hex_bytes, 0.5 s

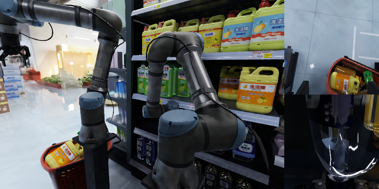R 354 320 1070, 64 -20 74, -75 1 66, 34. L -713 8 817, -24 93 28, 53 -12 84, 88. Camera 538, 0 21 98, 100 0 0

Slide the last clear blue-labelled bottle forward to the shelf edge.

7D67F07289927FF7B1FEB800800800800800800000
